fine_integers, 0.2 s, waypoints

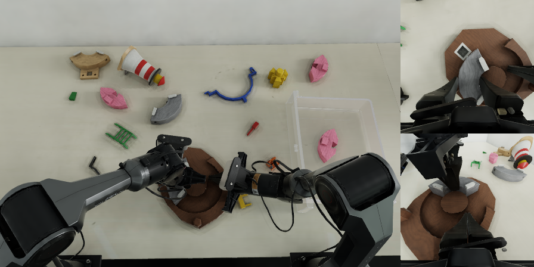R 241 -50 27, 27 77 -58, 95 -32 2, 0. L 238 55 50, 13 0 -99, -18 -98 -2, 46. Camera 9 -10 834, 42 -1 -91, -1 -100 0
24058,-5007,2716,-19505,-14207,-10183,0,23784,5519,4997,-31123,2874,-2040,4559

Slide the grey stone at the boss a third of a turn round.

23515,-5151,2326,-19583,-14278,-9822,0,22800,6721,4923,-31164,-1458,-1713,3364
